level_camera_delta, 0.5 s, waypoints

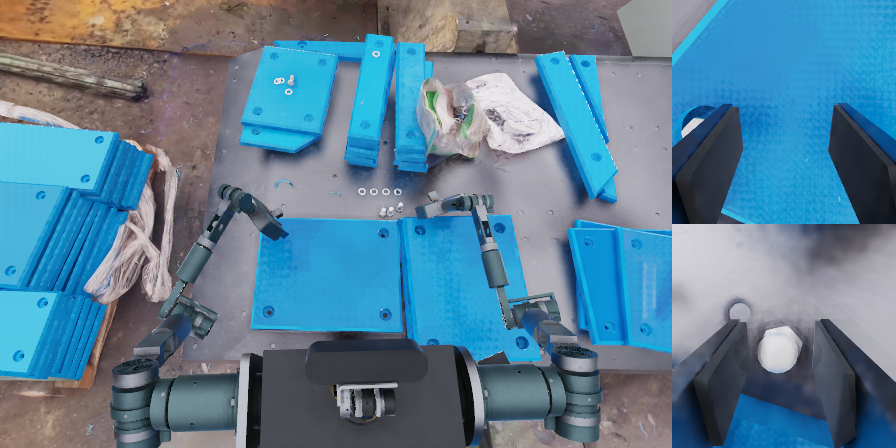R 342 1362 584, -14 93 34, 95 2 32, 30. L -177 1279 469, 42 90 -6, 56 -31 -77, 41. Camera 1396, 0 93 36, 100 -1 0

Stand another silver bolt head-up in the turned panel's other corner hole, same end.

R499500501500500500476 L514482486508510479499
